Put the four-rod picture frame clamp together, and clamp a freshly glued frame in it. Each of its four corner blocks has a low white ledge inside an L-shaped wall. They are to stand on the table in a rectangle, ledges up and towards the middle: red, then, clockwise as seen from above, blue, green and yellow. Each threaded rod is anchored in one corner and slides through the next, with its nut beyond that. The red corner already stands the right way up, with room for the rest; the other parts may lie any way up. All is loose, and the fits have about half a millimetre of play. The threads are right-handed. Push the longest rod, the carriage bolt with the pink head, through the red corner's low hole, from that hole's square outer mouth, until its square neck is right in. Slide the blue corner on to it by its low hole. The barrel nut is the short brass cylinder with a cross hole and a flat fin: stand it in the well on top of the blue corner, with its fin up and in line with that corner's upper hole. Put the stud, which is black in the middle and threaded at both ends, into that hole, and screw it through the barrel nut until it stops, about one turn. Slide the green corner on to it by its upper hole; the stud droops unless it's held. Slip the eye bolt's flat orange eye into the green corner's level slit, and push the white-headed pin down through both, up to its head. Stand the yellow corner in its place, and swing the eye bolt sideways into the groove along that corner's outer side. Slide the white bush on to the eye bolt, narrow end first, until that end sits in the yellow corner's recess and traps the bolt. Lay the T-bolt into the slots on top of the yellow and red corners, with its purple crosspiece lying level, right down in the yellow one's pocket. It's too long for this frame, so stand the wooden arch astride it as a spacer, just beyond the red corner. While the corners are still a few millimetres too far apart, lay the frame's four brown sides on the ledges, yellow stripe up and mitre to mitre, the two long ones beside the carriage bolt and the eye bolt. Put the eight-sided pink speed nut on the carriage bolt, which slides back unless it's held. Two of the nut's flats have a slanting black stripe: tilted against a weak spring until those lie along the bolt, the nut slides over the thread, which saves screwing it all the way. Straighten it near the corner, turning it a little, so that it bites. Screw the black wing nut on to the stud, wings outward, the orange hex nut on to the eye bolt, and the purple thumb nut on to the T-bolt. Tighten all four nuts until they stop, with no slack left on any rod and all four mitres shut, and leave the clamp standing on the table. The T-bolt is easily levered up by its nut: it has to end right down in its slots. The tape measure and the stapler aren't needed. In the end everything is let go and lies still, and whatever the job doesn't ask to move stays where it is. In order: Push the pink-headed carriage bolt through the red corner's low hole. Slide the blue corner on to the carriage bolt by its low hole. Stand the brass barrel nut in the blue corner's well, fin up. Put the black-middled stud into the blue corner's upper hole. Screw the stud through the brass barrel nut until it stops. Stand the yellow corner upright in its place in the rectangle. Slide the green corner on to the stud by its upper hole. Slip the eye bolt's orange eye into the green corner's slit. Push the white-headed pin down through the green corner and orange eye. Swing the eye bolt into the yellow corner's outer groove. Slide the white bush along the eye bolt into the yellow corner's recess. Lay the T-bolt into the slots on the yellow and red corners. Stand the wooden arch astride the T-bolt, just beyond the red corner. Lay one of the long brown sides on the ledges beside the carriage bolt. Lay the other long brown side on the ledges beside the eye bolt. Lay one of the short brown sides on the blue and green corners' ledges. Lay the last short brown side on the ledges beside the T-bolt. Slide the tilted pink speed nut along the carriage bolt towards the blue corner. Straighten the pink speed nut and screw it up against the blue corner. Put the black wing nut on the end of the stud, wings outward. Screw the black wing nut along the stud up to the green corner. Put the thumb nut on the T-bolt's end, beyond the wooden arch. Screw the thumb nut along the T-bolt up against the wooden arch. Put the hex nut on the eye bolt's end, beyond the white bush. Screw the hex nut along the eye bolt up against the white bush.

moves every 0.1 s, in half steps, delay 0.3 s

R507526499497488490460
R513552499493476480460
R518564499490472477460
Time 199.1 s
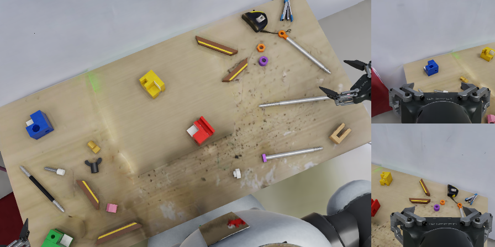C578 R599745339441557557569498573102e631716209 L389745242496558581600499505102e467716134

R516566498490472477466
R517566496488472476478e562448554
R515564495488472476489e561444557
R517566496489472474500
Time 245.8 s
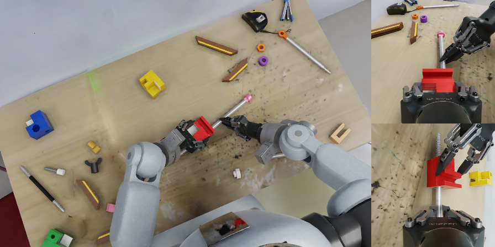C578 R530806318437569536454430554013e639717235 L516803312554571545565499424066e461741189

R489500491
R489500491
R490500492
R490500492
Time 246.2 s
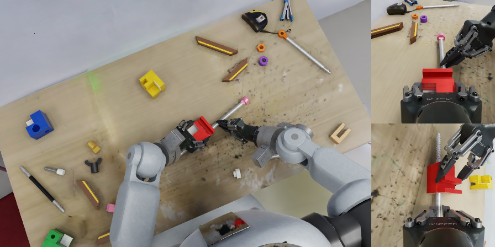C578 R527806316437569536454429554013e638718234 L516803312554571545565499424066e461741189

R492500493
R495500496
hold
hold
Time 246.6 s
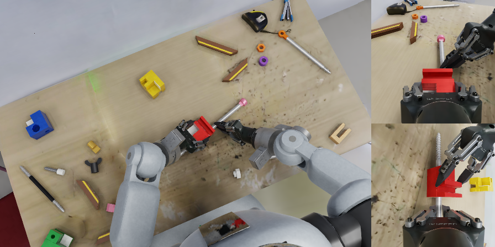C578 R525806314437569536454429554013e637718233 L516803312554571545565499424066e461741189

hold
R499500497498500499514
R498500499498500499514
R500500500500500500512
hold
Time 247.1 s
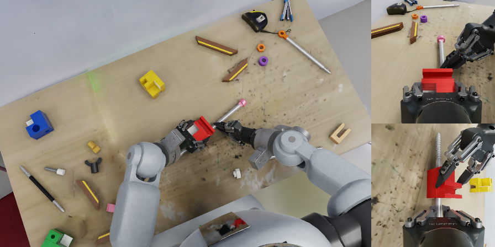C578 R525806314437569536454430554013e637719233 L516803312554571545565499424066e461741189

hold
hold
hold
R514482493
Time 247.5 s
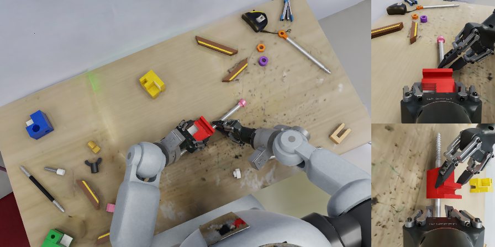C578 R525806314437569536454430554026e637718234 L516803312554571545565499424066e461741189

R527460487
R537466515487498490500
R543484543473498482500
R540482571475498481500
R543490565474498479500
R544496561474498479500
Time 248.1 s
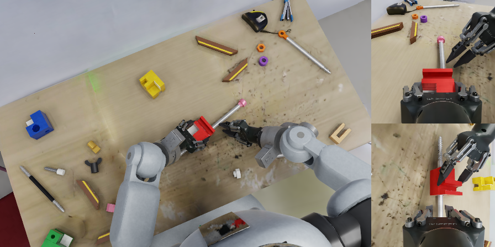C578 R531802313441575529450438560026e640715236 L516803312554571545565499424066e461741189

R543494563473498480500
R546496558472500480500
R547496560472500478500
R544496555472500478473
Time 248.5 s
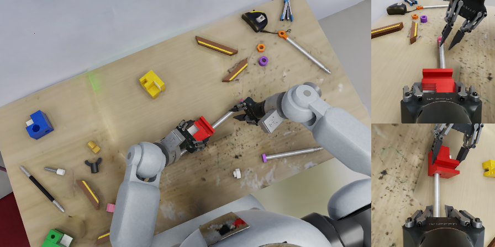C578 R540801323452587509441460570026e638717253 L516803312554571545565499424066e461741189

R543494554472500480474
R533508542475500483484e467482590
R526522532480500485500e474476578
R515532506489500489500
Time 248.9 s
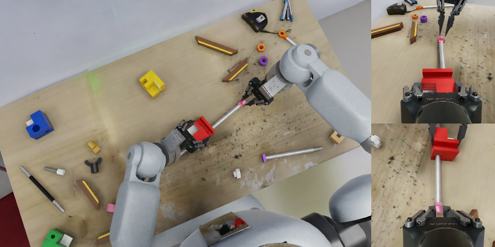C578 R550800332467594488436487576008e630718271 L516803312554571545565499424066e461741189

R487532488
R464520468e501492509
R456506460e505486513
R453496461
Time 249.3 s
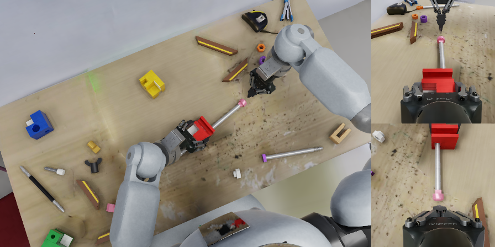C578 R553804336475594478435501576000e625716283 L516803312554571545565499424066e461741189

R451496461
R449498460
R450500458e497494514
R450498458e497490518
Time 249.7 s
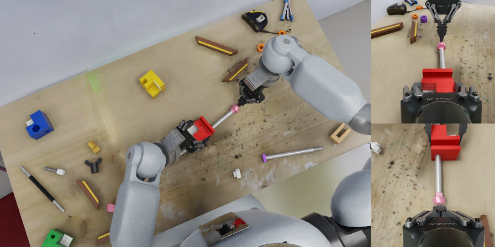C578 R544806329475594478436501577000e625716284 L516803312554571545565499424066e461741189

R462498465
R470496477
R473498480
R477500482e498490516
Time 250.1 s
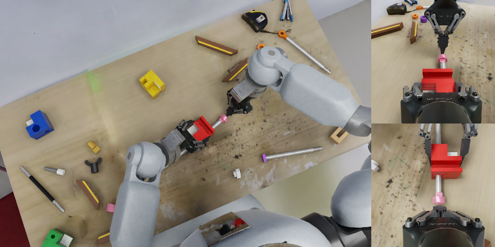C578 R535806321475594478436501577000e624716285 L516803312554571545565499424066e461741189

R476500479e499488519
R487498490
R487496490
R486496492
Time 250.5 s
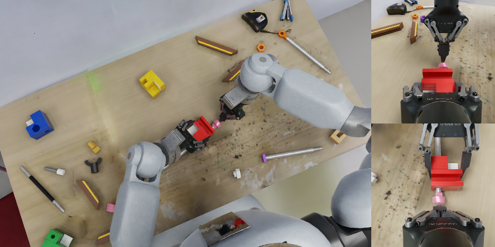C578 R530807316475594478436501577000e623716286 L516803312554571545565499424066e461741189

R486498492e498490514
R488498493e499488517
R492498494
R492498494
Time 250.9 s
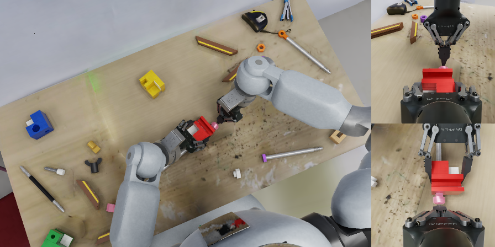C578 R527807314475594478436501577000e622716287 L516803312554571545565499424066e461741189

R492498494
R491498496
R493498497e499494508
R493496497e499494508
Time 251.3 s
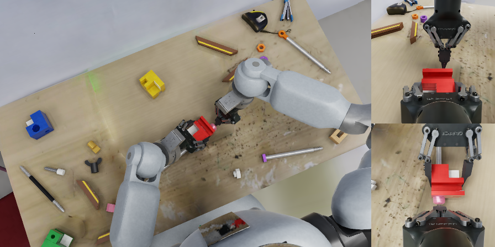C578 R526807313475594478436501577000e622714289 L516803312554571545565499424066e461741189

R493496495
R493496495
R493496495
R493496495
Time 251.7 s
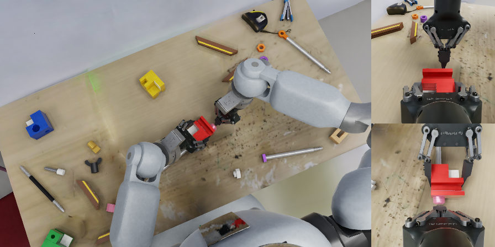C578 R526807313476595478436501577000e622714289 L516803312554571545565499424066e461741189

R493496495
R493496495
R493496495
R493496495
R493496495
R493496495
R494496498 L500500500500500500514
R496496498 L501500498500500500514
L501500498500500500512
R504502506 L500498500
R504502506
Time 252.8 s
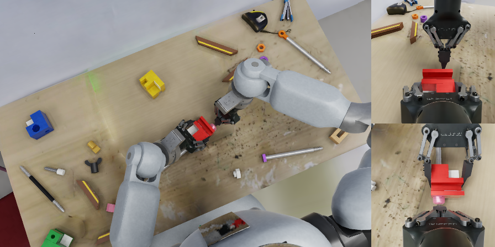C578 R526806313475594478436501576000e622714289 L516803312554571545565499424071e461741189

R504502506
R504502506
R504502506
R504502506 L488478493
R505502504 L476458484
R503500503e502488512 L457452483499500502513
Re503486514 L447458482498500504513
